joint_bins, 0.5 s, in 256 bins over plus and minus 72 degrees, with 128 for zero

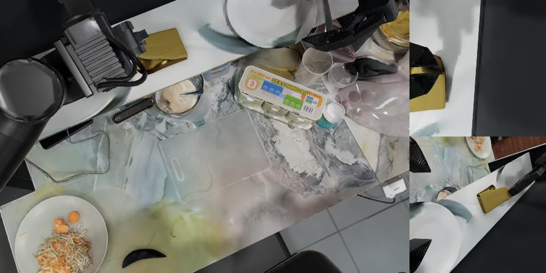R joints -50 -84 29 -108 -58 43 58, 474 -297 436, 36 68 -64, 88 -47 -1, 92. L joints -102 30 -87 -88 157 26 68, 581 13 400, 47 -21 -86, -3 -97 22, 9. Camera 215 20 1021, 21 -10 -97, -41 -91 0

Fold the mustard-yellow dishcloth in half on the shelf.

128 128 128 128 128 128 128 229 130 130 127 127 125 128 125 0
